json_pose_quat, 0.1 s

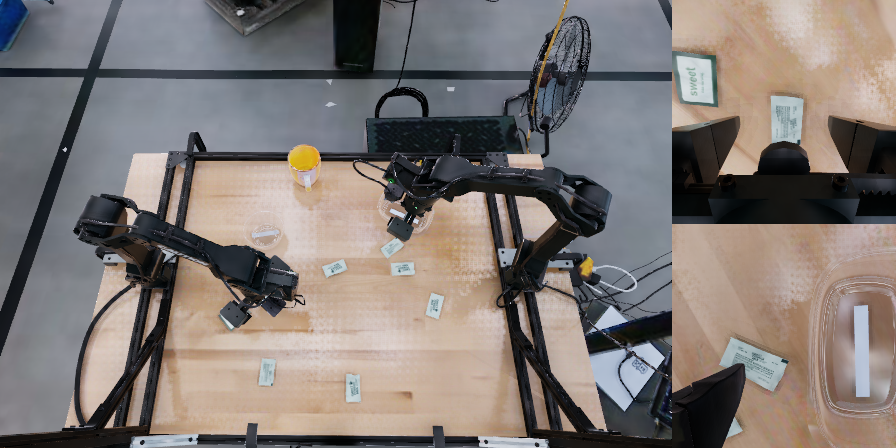R 145 -163 93, 12 20 -97, 88 -47 1, 80. L -57 188 36, 0 -1 -100, 77 -64 1, 80. Camera -302 6 1020, 41 0 -91, 1 -100 0
{"right": {"position": [0.145, -0.163, 0.093], "rotation": [0.057, -0.851, -0.511, -0.105], "gripper": 0.080}, "left": {"position": [-0.057, 0.188, 0.036], "rotation": [0.004, 0.906, 0.422, 0.000], "gripper": 0.080}}

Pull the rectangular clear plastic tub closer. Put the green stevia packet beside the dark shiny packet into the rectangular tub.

{"left": {"position": [-0.060, 0.189, 0.031], "rotation": [-0.015, 0.910, 0.414, 0.008]}}
